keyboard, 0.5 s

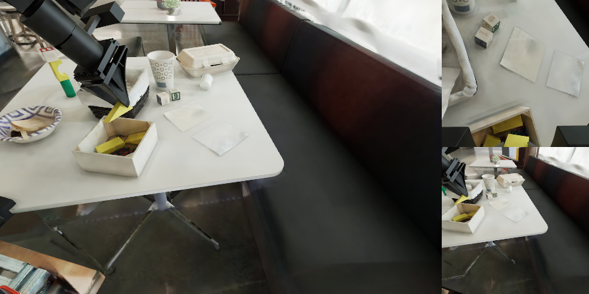R -212 265 414, 42 84 35, 88 -28 -39, 27. Camera 391, 3 68 73, 100 -5 0

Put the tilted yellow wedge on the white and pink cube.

> a99 r44 w75 i4 q4 j12 x27
